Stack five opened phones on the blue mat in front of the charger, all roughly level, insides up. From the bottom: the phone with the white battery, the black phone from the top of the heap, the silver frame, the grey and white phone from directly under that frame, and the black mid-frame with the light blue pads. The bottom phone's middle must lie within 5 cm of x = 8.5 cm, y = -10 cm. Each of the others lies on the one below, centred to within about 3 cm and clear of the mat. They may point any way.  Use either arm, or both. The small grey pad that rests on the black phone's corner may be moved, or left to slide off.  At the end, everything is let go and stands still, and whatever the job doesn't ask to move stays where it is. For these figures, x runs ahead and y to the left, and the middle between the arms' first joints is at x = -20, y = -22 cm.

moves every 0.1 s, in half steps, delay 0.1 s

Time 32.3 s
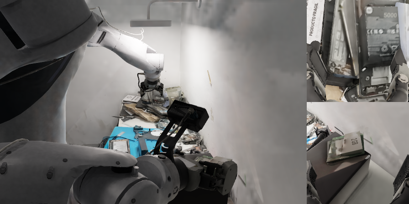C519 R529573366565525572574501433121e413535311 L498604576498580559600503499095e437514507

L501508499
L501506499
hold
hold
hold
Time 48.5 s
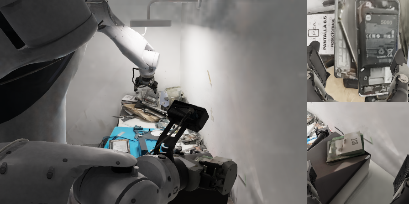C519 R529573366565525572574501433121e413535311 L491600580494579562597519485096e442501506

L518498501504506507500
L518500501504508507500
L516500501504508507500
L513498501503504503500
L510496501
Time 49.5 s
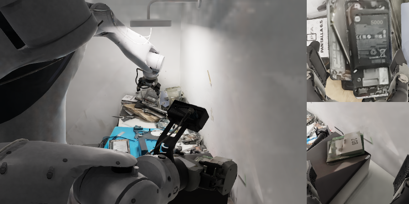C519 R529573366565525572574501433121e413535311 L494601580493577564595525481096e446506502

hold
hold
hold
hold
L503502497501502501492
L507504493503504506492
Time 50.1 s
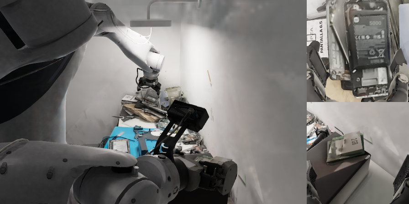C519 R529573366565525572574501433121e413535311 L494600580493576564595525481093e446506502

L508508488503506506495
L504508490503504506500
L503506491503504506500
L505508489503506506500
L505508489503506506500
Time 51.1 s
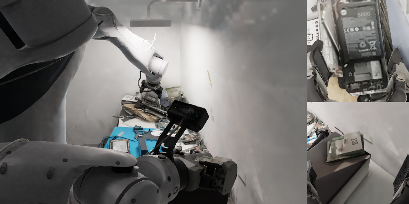C519 R529573366565525572574501433121e413535311 L497603576492573568591533475088e449509498

L500508497
L496512499e507512487
L494516500e505516486
L497508503
L497510500
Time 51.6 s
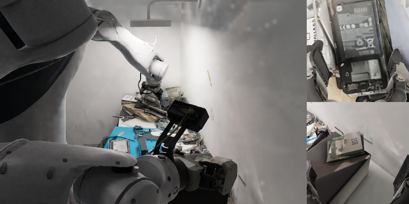C519 R529573366565525572574501433121e413535311 L496605576492572569590535475088e450511496

L499512499
L499514499
L499514499
L499514499
L499512499
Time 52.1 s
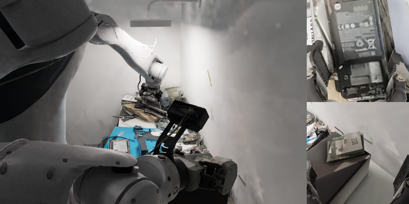C519 R529573366565525572574501433121e413535311 L496608576492572569590535475088e449514495

L499506499
hold
hold
hold
hold
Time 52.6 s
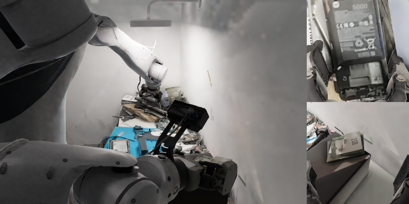C519 R529573366565525572574501433121e413535311 L496608576492572569590535475088e449516495

L501502499501500501475
L503502497501500501475
L501502499500500500484
L499502499499500501484
L500500500499500501484
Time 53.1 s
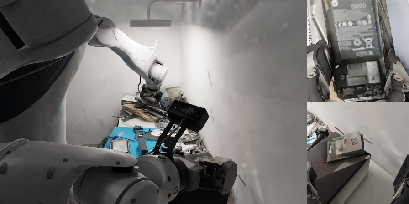C519 R529573366565525572574501433121e413535311 L496608576491572569590535474080e449516494

L500496500
L497492500
L496484502
L497486503
L502490504
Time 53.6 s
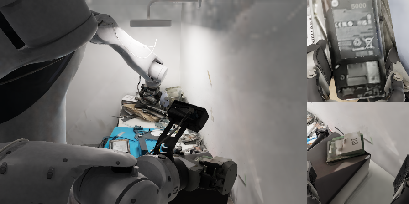C519 R529573366565525572574501433121e413535311 L496607575491572569590536474080e449513495

L500496503
L500496503
L500496503
L500496503
L500496503
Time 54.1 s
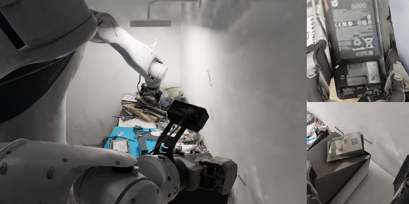C519 R529573366565525572574501433121e413535311 L495607575491572569590536474080e449511496

hold
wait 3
L497486500498500496490
L494472500496500490490
L488458489491500486490
L481454476490500482490
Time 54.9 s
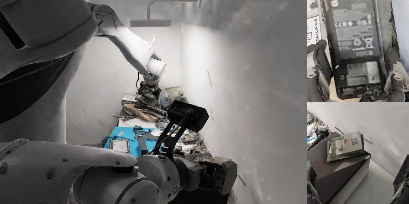C519 R529573366565525572574501433121e413535311 L494602575495574567592530474080e448502500

L471470455491498486490
L463486440496496493490
L462498430496498496490
L475498454
L479498455497498497490
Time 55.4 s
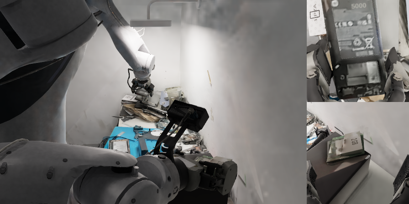C519 R529573366565525572574501433121e413535311 L486598563499577564594522474080e441485506

L477496443498498496490
L471500426496498496490
L482498452
L488500452497500497490e504480493
L485498441500498494490e504480490
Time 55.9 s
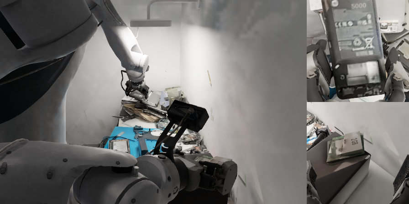C519 R529573366565525572574501433121e413535311 L481597551501578563596518477080e439480508

L479500427498500496490
L488500449
L490500449497500497490
L489500439498498496490
L484502424498498496490
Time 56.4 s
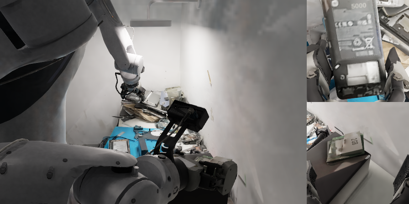C519 R529573366565525572574501433121e413535311 L476597536502578562597515478080e439477506

L490502449
L492502448497500497490
L491502437
L490504421497500497490
L495504448
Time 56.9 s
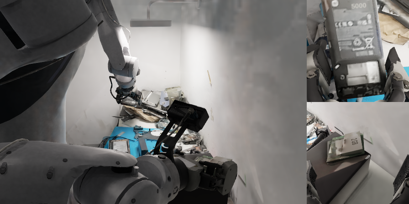C519 R529573366565525572574501433121e413535311 L474596523503578562597512480080e441476505

L492506448497500497490
L491504437500500494490e511514494
L488508420498500496490
L490508444
L495506445496500499490
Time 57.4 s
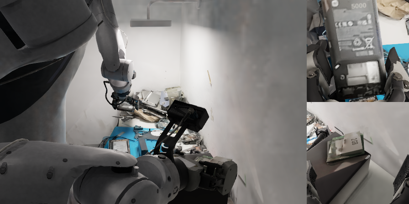C519 R529573366565525572574501433121e413535311 L472597507506579561598508481080e445479502

L493506435498498496490
L491508420
L492508445
L496508446499500499490
L494508436498496496490e536510454
